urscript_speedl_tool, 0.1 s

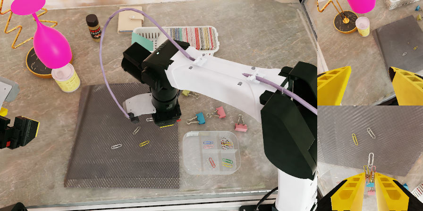R 7 625 285, -1 100 1, -20 -1 98, 18. L -328 537 239, 22 82 53, 93 -1 -37, 79. Camera 703, -1 89 45, 100 1 0

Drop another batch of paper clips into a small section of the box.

speedl(in_tool([-0.197, -0.030, -0.012, 0.01, -0.03, 0.26]), a=5) # right
rq_move(217) # right
speedl(in_tool([0.000, 0.000, 0.000, 0.00, 0.00, 0.00]), a=5) # left
rq_move(36) # left
